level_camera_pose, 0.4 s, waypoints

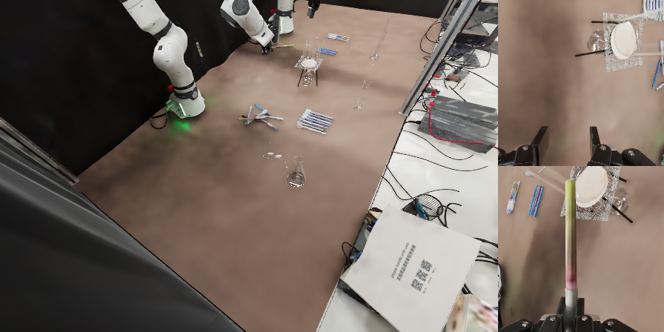R 65 598 1185, 35 76 55, -14 62 -77, 11. L 309 567 1465, -30 84 -45, -48 -54 -69, 44. Camera 840, -7 81 59, 100 8 0
R516649546535576555486562423011 L577642616470584455452446431044

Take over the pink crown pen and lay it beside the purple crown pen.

R525642566542566562465575444000 L559629589463573443461432439044
